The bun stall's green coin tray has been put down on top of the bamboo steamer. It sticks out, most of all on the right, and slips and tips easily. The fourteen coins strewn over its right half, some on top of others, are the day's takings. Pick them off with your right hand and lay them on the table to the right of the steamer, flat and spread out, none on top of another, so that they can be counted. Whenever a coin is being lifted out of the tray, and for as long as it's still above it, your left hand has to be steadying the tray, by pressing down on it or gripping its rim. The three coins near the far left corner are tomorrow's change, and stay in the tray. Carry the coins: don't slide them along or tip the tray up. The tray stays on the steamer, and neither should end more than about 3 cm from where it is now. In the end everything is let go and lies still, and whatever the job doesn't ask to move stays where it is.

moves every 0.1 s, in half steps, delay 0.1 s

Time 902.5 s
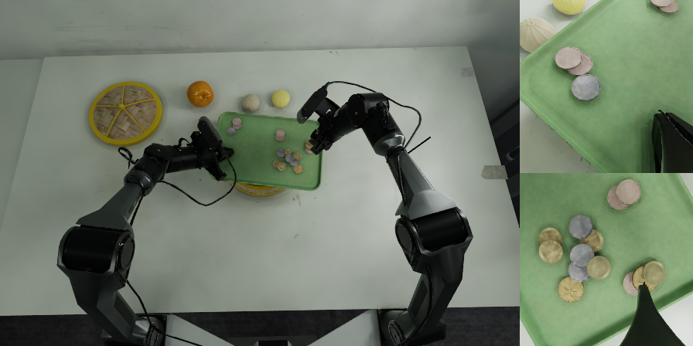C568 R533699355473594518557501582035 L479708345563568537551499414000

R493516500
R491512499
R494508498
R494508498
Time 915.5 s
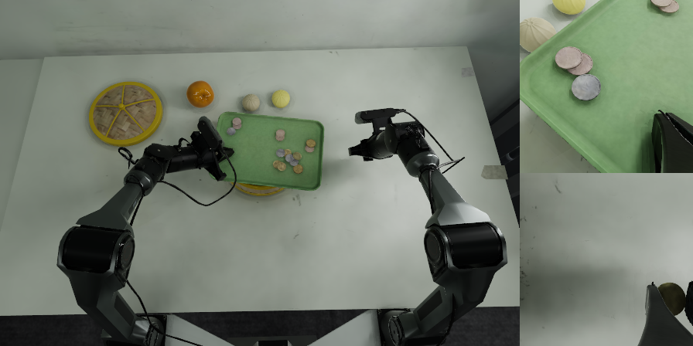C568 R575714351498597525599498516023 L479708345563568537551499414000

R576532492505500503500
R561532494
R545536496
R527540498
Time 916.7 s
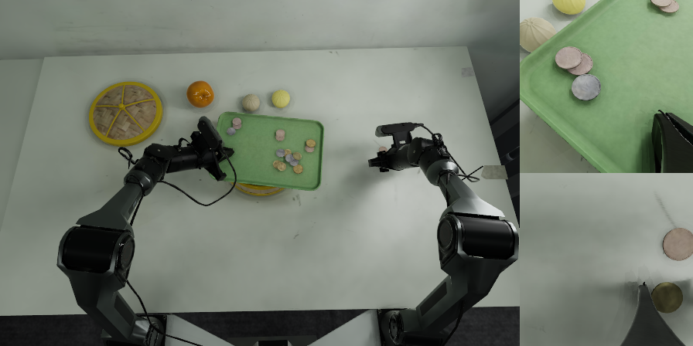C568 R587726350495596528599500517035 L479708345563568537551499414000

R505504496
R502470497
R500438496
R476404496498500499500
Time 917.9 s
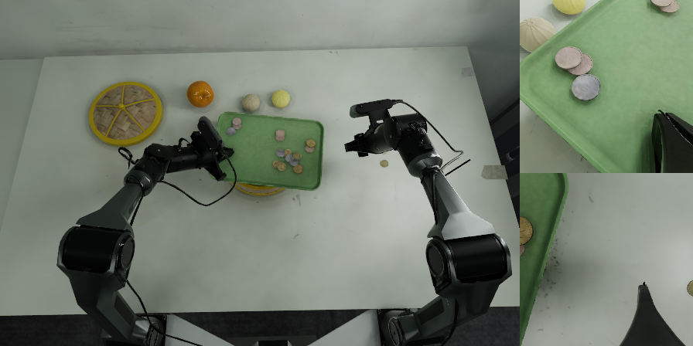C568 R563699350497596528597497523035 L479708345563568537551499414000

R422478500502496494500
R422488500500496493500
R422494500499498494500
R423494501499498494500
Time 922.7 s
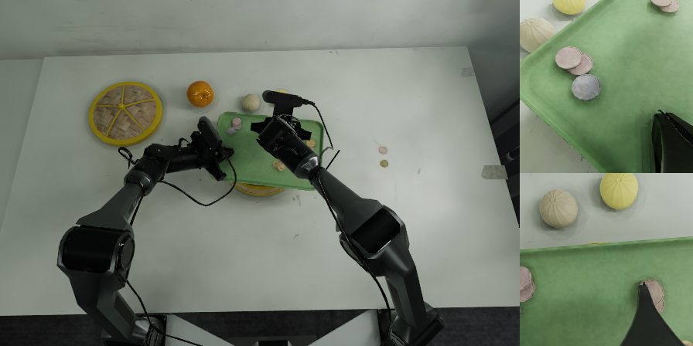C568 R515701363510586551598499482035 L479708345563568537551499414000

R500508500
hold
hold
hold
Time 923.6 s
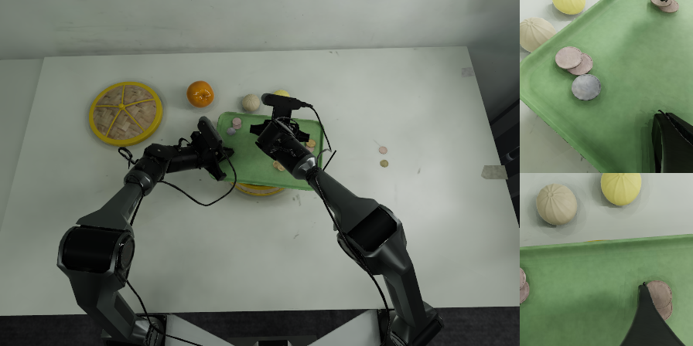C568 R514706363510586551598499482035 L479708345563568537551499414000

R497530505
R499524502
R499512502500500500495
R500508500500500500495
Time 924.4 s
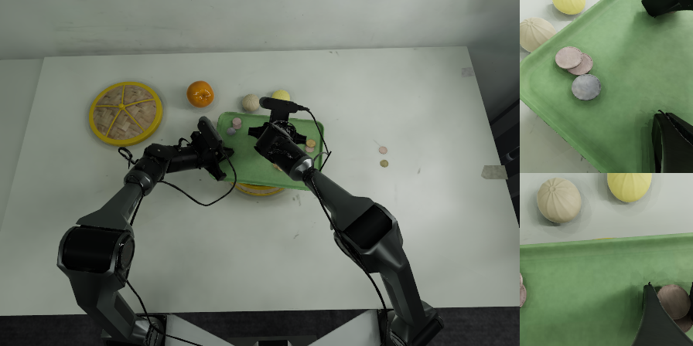C568 R513709364509585553599500483025 L479708345563568537551499414000

R505508496496502500495
R505508496496502500495
R505482496497502501495
R507458497499502502495
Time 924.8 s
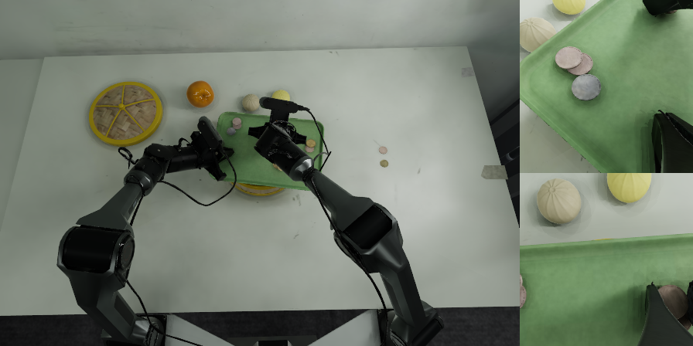C568 R513709364509585553599500483023 L479708345563568537551499414000

R507438497499504502508
R505422496
R505444496
R503472495
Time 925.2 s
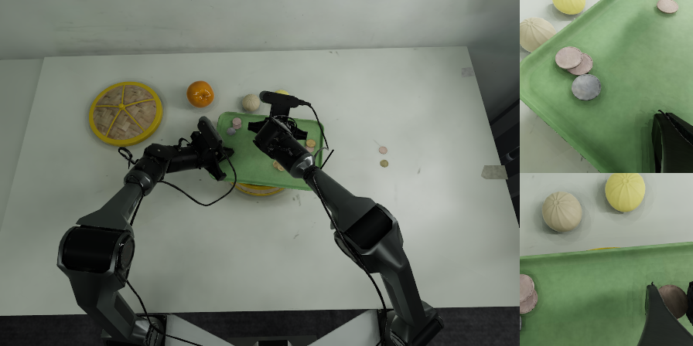C568 R514701365510585552598500481023 L479708345563568537551499414000

R500496496497498501500
R500506496
R500510496
R500512496
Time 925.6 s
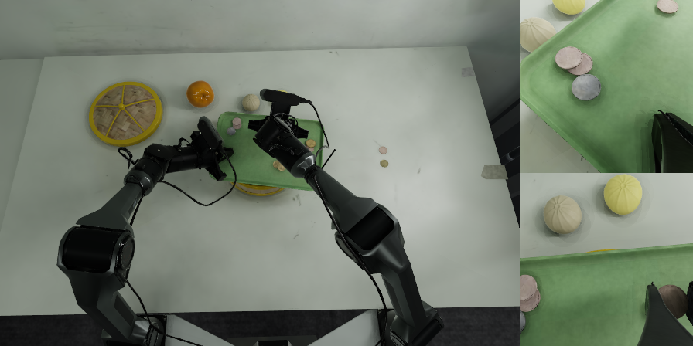C568 R514702364511585552598499482023 L479708345563568537551499414000

R499506497
hold
R498494499
R498494499
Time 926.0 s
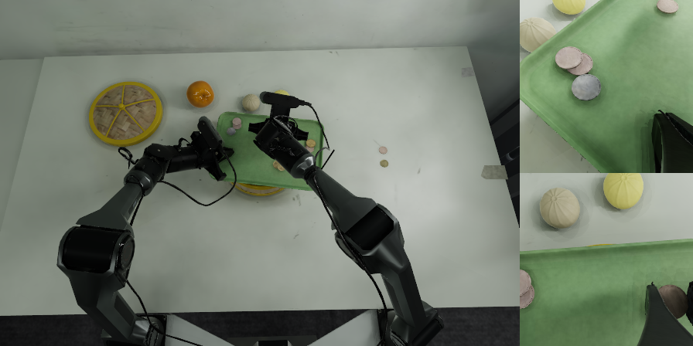C568 R514703364510585551598499482023 L479708345563568537551499414000

R498494499
R498494499
R498494499
R500494500
R500494500
R500494500
R500494500
R500494500
R500494500
R500494500
R500494500
hold
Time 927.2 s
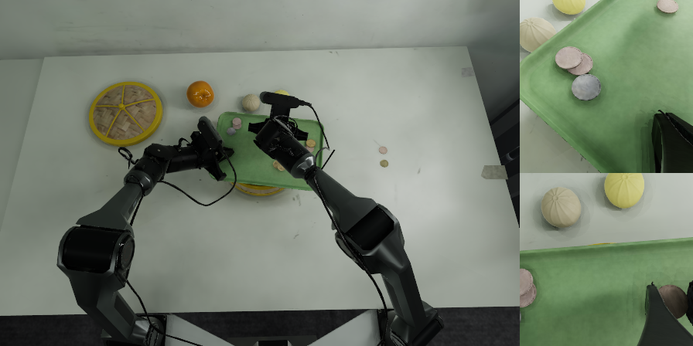C568 R514703364510585551598499482023 L479708345563568537551499414000

hold
hold
R527496491498496499500
R557496482498492499500
R568496480501490498500
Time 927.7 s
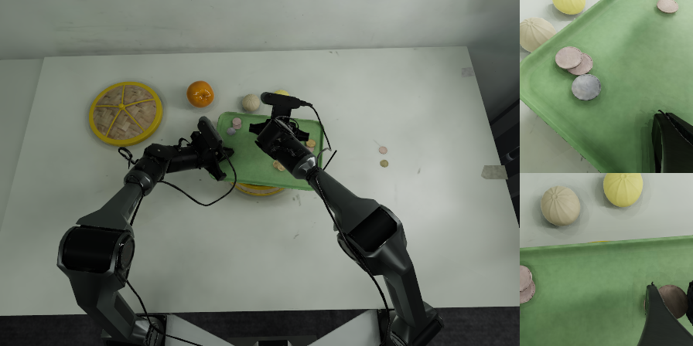C568 R517702361509586551599499484023 L479708345563568537551499414000

R577496483501490498500
R581496481501488498500
R584496480501486498500
R585496479501486498500
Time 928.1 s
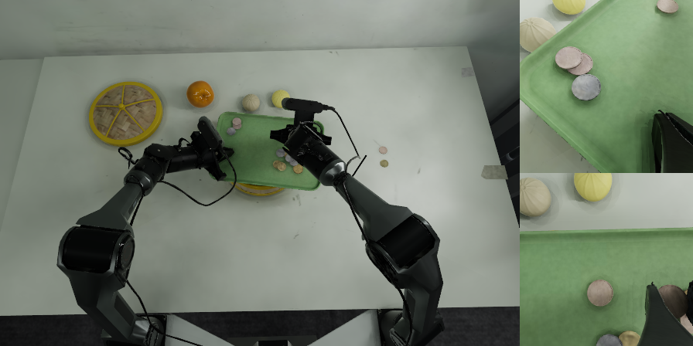C568 R530701358506586551599499490023 L479708345563568537551499414000

R583498478501486498500
R582498477501486498500
R582506477501486498500
R582512477501486498500
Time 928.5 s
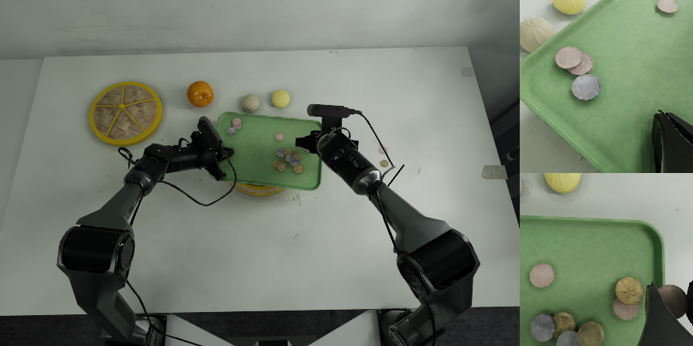C568 R544700353502585552600499497023 L479708345563568537551499414000

R581516478501486498500
R578522479500486500500
R576528478500486500500
R573532478501486498500
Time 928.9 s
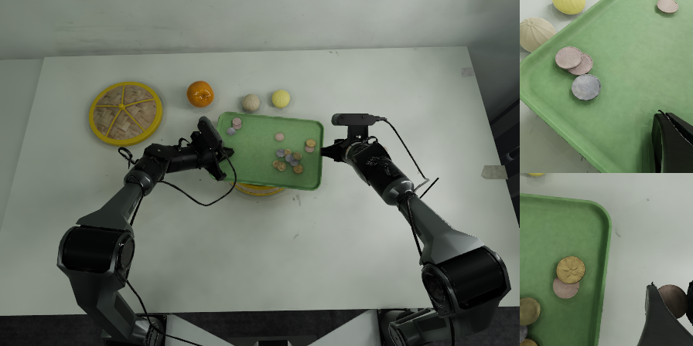C568 R557703349498586552600500504023 L479708345563568537551499414000

R573536478501486498500
R575538479501486498500
R575538479501488498500
R575538479501488498500
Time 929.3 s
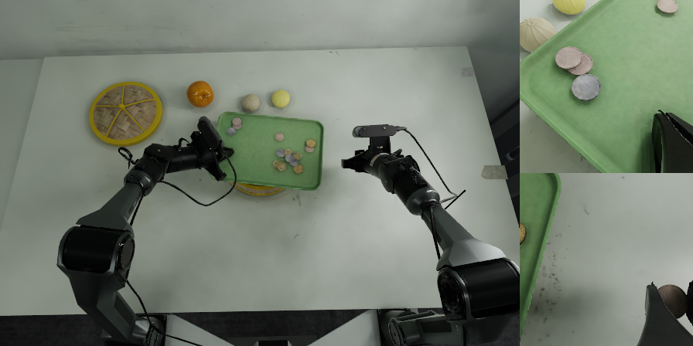C568 R569709345495586551599500511023 L479708345563568537551499414000

R575538479503486499500
R572538480503486499500
R569540482503486499500
R564544482501488498500
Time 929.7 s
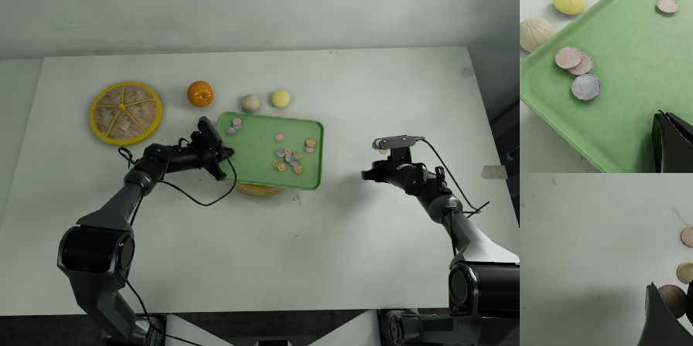C568 R581714341490585551598500519023 L479708345563568537551499414000

R549552486499492497500
R534562488498494499500
R519560493
R510554495
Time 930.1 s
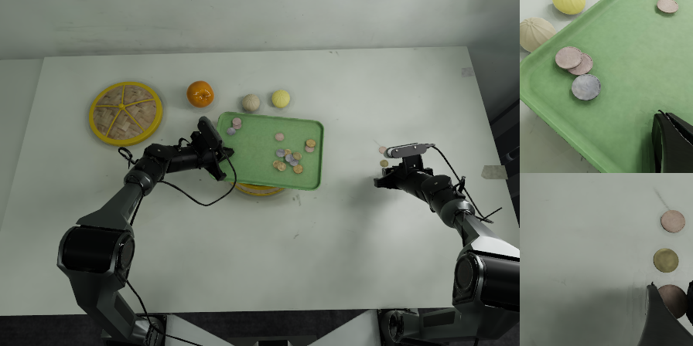C568 R587721340488584552597500523023 L479708345563568537551499414000

R505536496496500500514
R504524493496500500512
R504518493496500500505
R503518492
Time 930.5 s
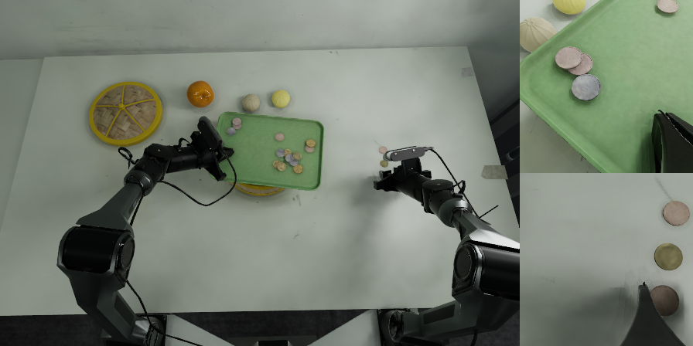C568 R587723340488584553597499523035 L479708345563568537551499414000

R503518492
R503518492
R500484493
R497450491
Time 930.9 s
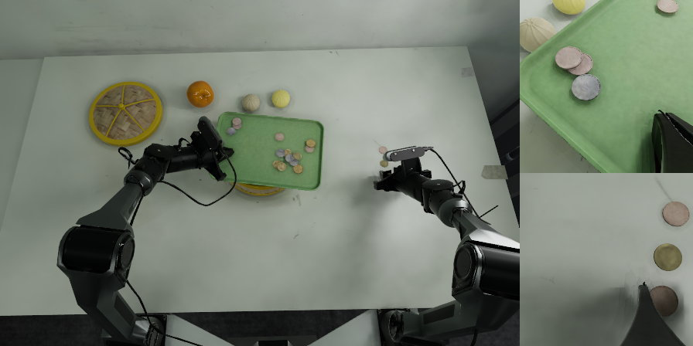C568 R588723340489584553597499522035 L479708345563568537551499414000

R474416500494500501500
R447398509493494500500
R426410512491494499500
R419428512489494498500
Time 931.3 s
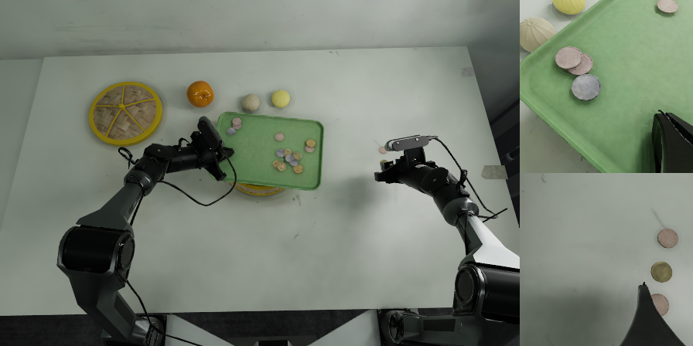C568 R581707342487585551597500524035 L479708345563568537551499414000

R420448513489494498500
R424460515489494498500
R426466514489496498500
R425482516491496496500
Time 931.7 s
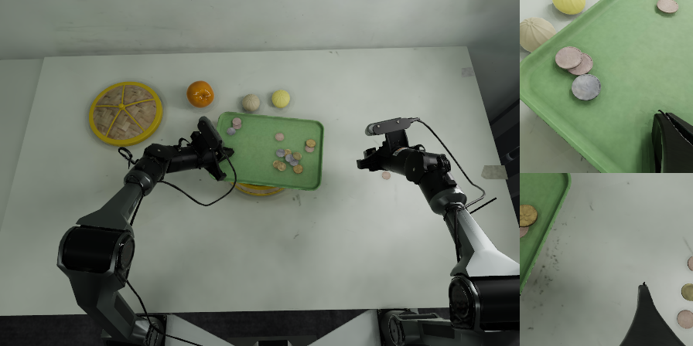C568 R567697346486586548596500528035 L479708345563568537551499414000

R423496517488496497500
R422502518489494495500
R420504520491494496500
R420506520491496496500
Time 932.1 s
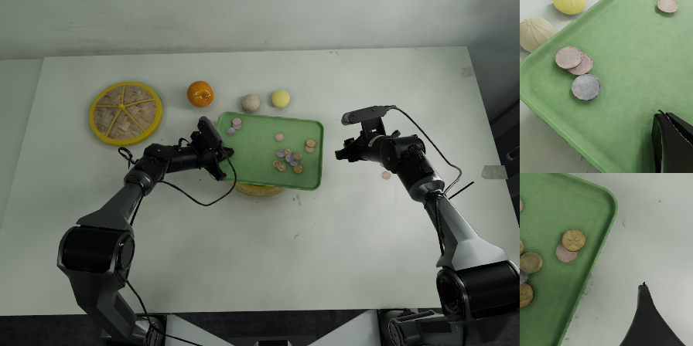C568 R554694349486588545595500531035 L479708345563568537551499414000

R420508520491496496500
R420510520491496496500
R419510522491496496500
R422510521492496495500
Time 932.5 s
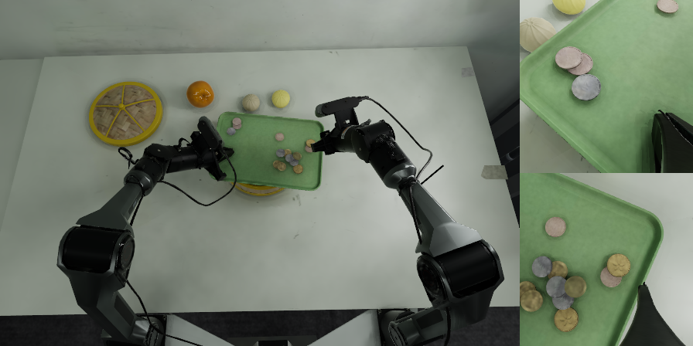C568 R540694353485589542594501533035 L479708345563568537551499414000

R420510520492494495500
R420512520492494495500
R422512521492496495500
R449512512492498495500
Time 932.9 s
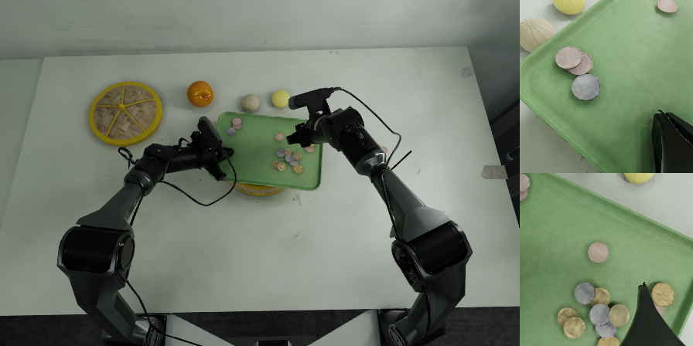C568 R525693358484591539593501537035 L479708345563568537551499414000

R459514509492498495500
R460516510493498496500
R465516511493498496500
R469528504494498494500
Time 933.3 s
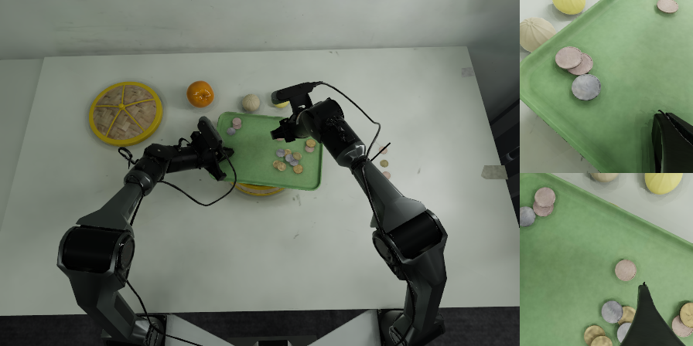C568 R518694360484592537593501538035 L479708345563568537551499414000

R478534500496498495500
R483536501496498495500
R486532503
R490526505
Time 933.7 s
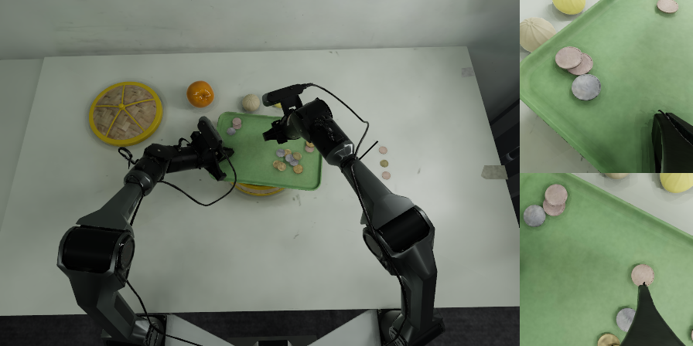C568 R515698360485593535592501539035 L479708345563568537551499414000

R492522505
R495522504
R495526504
R494532501
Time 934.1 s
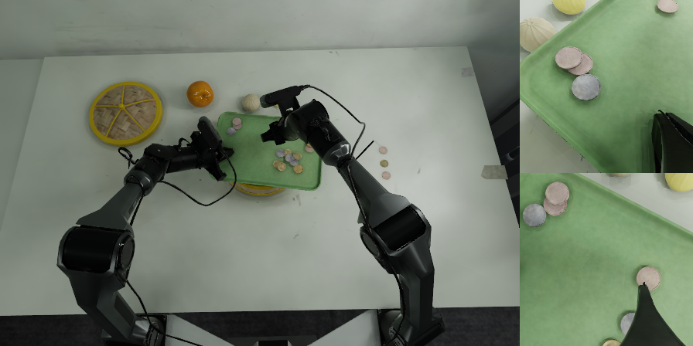C568 R514699360484592535592501539035 L479708345563568537551499414000

R497528501
R497524501
R500520500
R500518500
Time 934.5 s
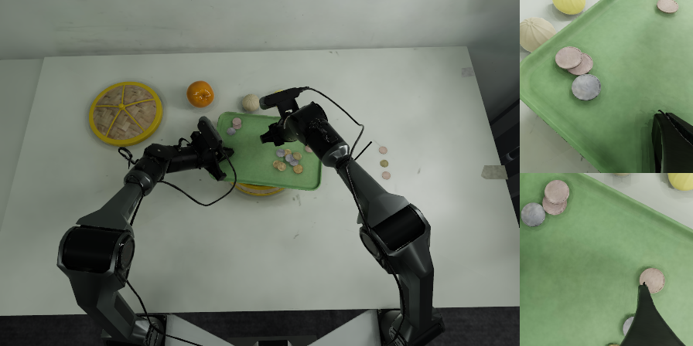C568 R513700360484592535592501539035 L479708345563568537551499414000

R500518500
R500518500
R500518500
R500516500
R500516500
R500516500
R500516500
R500516500
R500516500
R499514502
R500510500
R500504500
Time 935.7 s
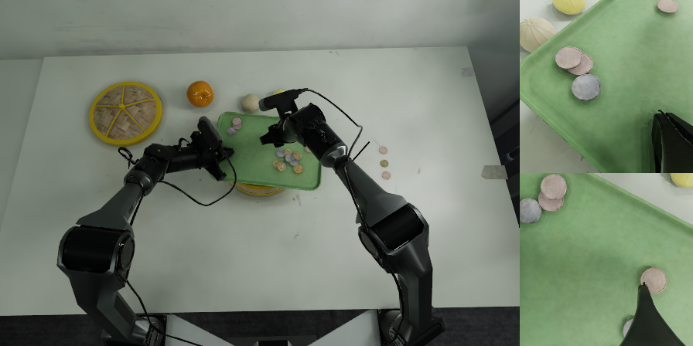C568 R513703360486593535592500539035 L479708345563568537551499414000

hold
hold
R494516506
R488530511
R488538511
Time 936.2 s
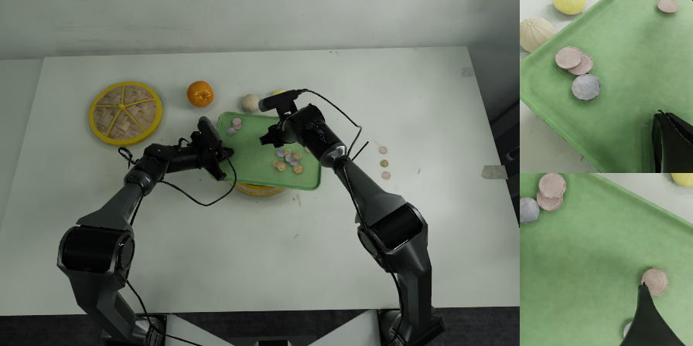C568 R513705360486593534592500539035 L479708345563568537551499414000

R489536510
R493526507
R497520505
R499512502500500500495
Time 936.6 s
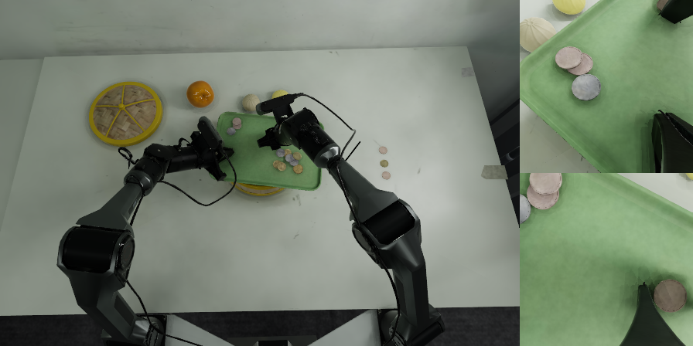C568 R512709362485593535592500539035 L479708345563568537551499414000

R500510500500500500495
R501510498498500499495
R504510498498500499495
R505508496497500498495
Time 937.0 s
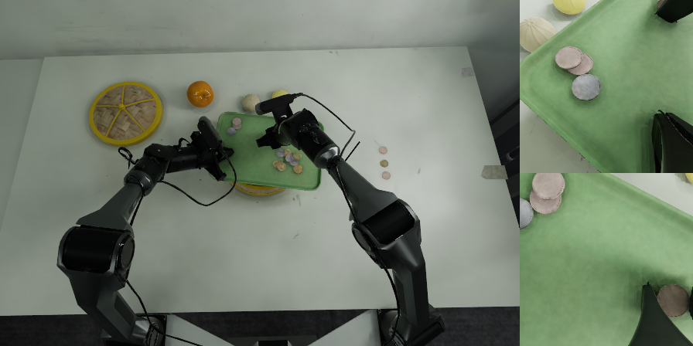C568 R511709362485592536592500539027 L479708345563568537551499414000

R505508496497502498495
R507508497497502498495
R507508497497502498495
R507484497498500499495
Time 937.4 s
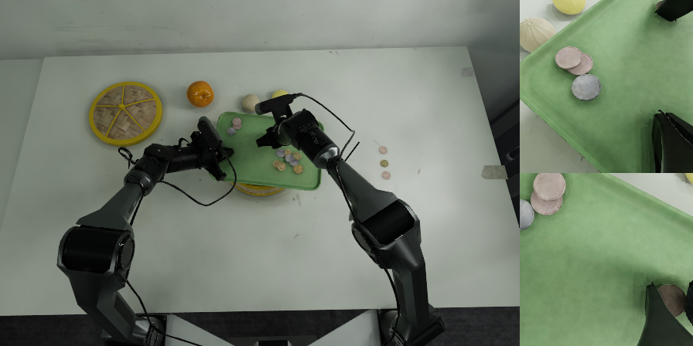C568 R511709362485592536592500539023 L479708345563568537551499414000

R507460497498500499495
R507440497500500500508
R506424499
R504446498
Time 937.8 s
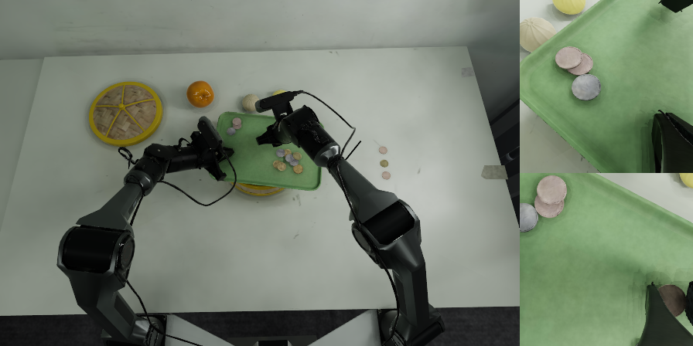C568 R511704362486592536593500538023 L479708345563568537551499414000

R502472497
R502494497498500499500
R502502497
R502508497
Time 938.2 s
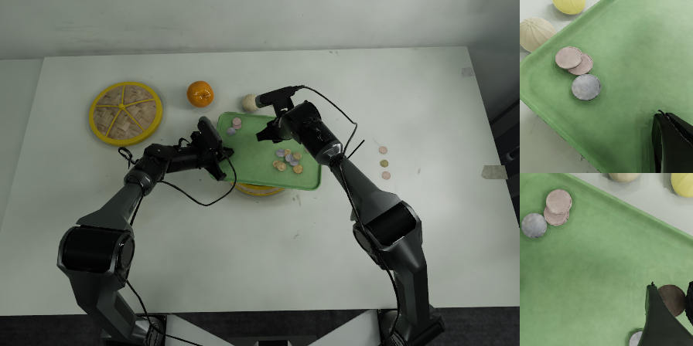C568 R511702362485592536593500538023 L479708345563568537551499414000

R502510497
R502508497
hold
hold
hold
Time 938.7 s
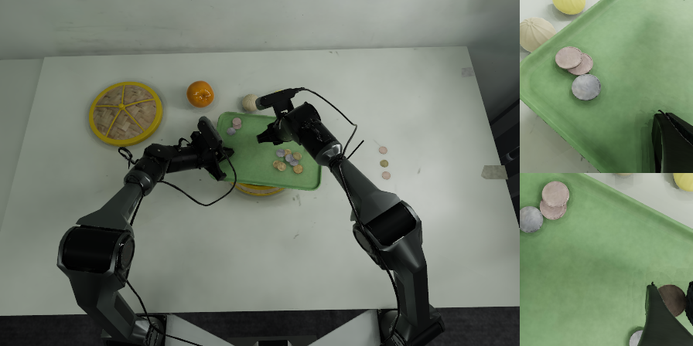C568 R512703362486593535593500538023 L479708345563568537551499414000

hold
R528496490500498500500
R556494476
R564490475
R575482477
R577482476
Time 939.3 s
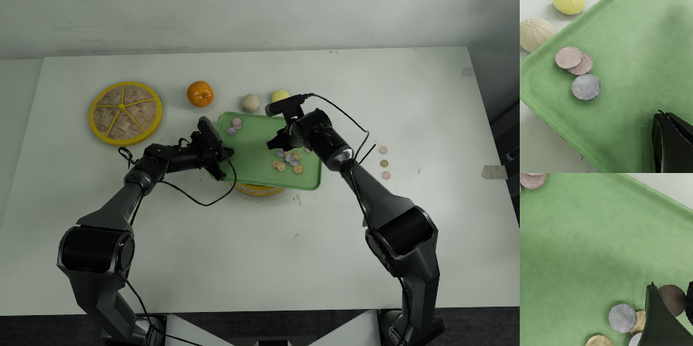C568 R521704357487593534592498539023 L479708345563568537551499414000

R578484472
R579484470
R581484471502498501500
R581486471
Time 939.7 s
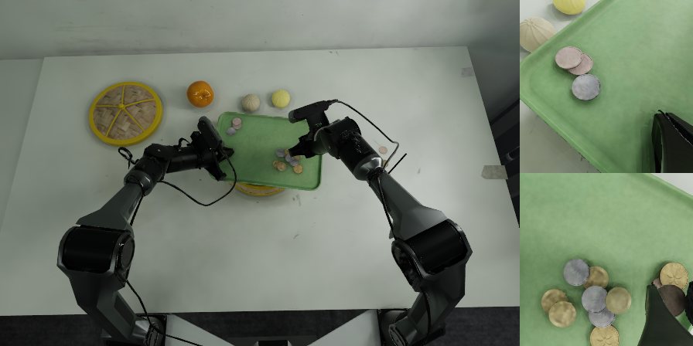C568 R534702351487593534592499539023 L479708345563568537551499414000

R579492470
R579496470
R579500470
R578508472
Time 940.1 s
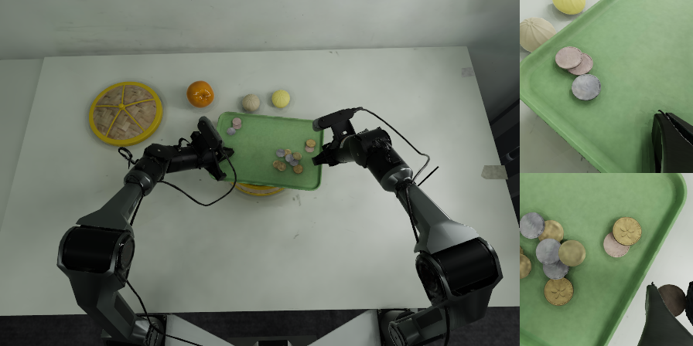C568 R547702345487593534592498540023 L479708345563568537551499414000

R578514472
R575520472
R572522473
R572526473
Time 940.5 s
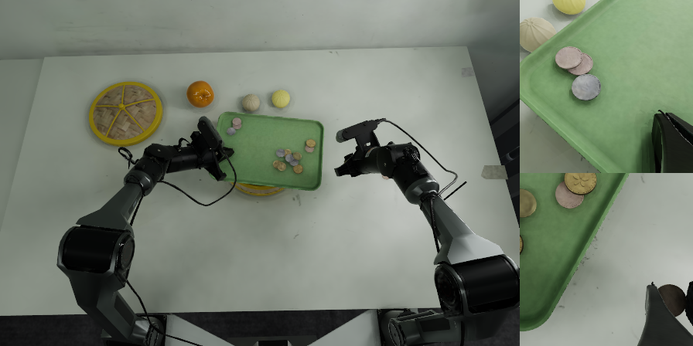C568 R560706340486593533592499540023 L479708345563568537551499414000

R571526475
R573528476503498502500
R573528476
R571528475
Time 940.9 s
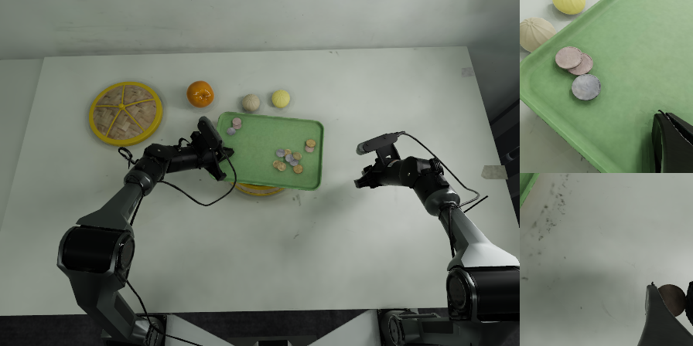C568 R572712334485593533591500541023 L479708345563568537551499414000

R568532475
R568536475
R563534479
R545538486
